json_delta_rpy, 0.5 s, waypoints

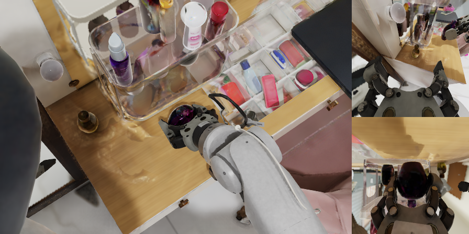R 446 -3 80, 31 64 -70, -90 43 -1, 76. L 257 232 127, 96 -15 -24, -15 -99 3, 121. Camera 147 -145 953, 32 16 -93, 45 -89 0

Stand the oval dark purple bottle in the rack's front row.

{"right": {"position": {"x": 41.8, "y": -21.0, "z": -0.9}, "rotation": {"roll": 0.3, "pitch": 0.2, "yaw": -10.1}, "grip": 0.30}}
